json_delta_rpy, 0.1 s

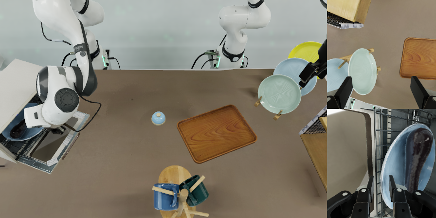R 549 -482 94, -21 -56 -80, -29 -75 60, 27. L 516 499 317, -1 0 -100, 41 -91 -1, 86. Camera 1052 -30 901, -59 3 -81, 2 100 2

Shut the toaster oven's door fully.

{"right": {"position": {"x": 2.2, "y": 5.6, "z": 7.4}}}
